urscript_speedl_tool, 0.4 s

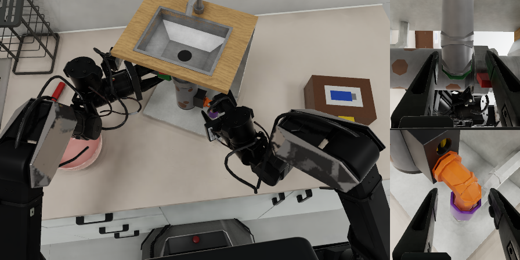R 50 688 370, -38 45 81, 90 -2 44, 49. L -80 589 422, 90 4 43, 3 -100 2, 43. Camera 763, 0 91 42, 100 0 0

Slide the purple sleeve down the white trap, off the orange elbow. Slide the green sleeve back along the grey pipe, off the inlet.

speedl(in_tool([0.000, -0.001, 0.000, -0.01, 0.00, 0.00]), a=5) # right
rq_move(213) # right
speedl(in_tool([-0.001, -0.001, 0.002, 0.00, 0.01, 0.00]), a=5) # left
rq_move(214) # left
